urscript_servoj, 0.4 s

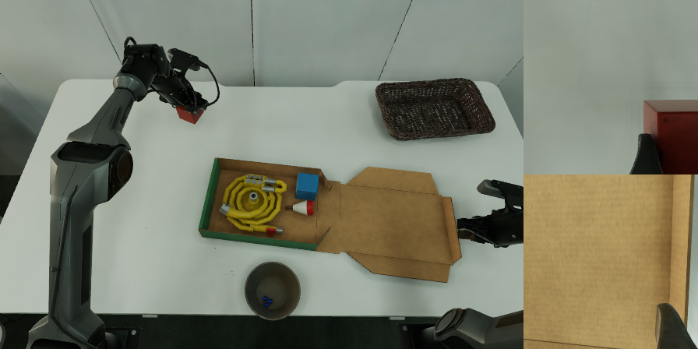R joints -46 96 -40 27 38 -59, 218 -449 68, 21 16 -96, -14 -97 -19, 24. L joints -8 145 -134 -7 64 21, 572 202 101, 29 -15 -94, -45 -89 0, 50. Camera -1 17 750, 49 -1 -87, -2 -100 0
servoj([-0.7993, 1.6753, -0.6927, 0.4679, 0.6555, -1.0313]) # right
rq_move(193) # right
servoj([-0.1368, 2.5394, -2.3374, -0.1157, 1.1098, 0.3637]) # left
rq_move(127) # left

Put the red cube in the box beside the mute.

rq_move(194) # right
servoj([-0.2281, 2.4875, -2.2563, -0.1342, 1.0925, 0.4387]) # left
rq_move(160) # left
